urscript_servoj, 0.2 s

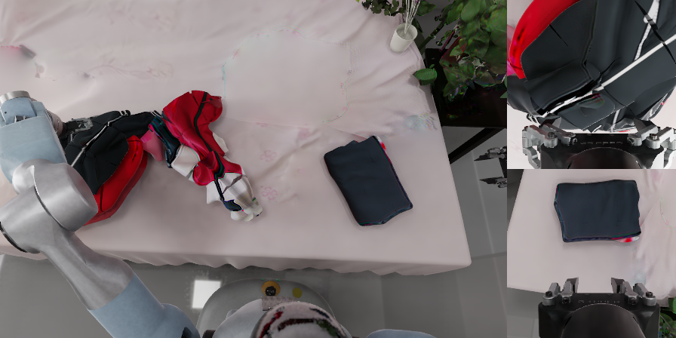R joints -59 -39 23 85 38 24 -69, 439 -507 340, 25 7 -96, 93 27 27, 49. L joints 102 62 -2 -64 13 -41 -17, 561 632 200, 33 15 -93, -46 89 -2, 104. Camera 122 59 1127, 35 1 -94, 4 -100 0
servoj([-1.0344, -0.6864, 0.4094, 1.4811, 0.6715, 0.4241, -1.2098]) # right
rq_move(135) # right
servoj([1.7882, 1.0744, -0.0273, -1.1158, 0.2207, -0.7128, -0.2904]) # left
rq_move(0) # left

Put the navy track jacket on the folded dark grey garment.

rq_move(131) # right
servoj([1.7991, 1.0890, -0.0065, -1.1177, 0.2433, -0.7231, -0.3298]) # left
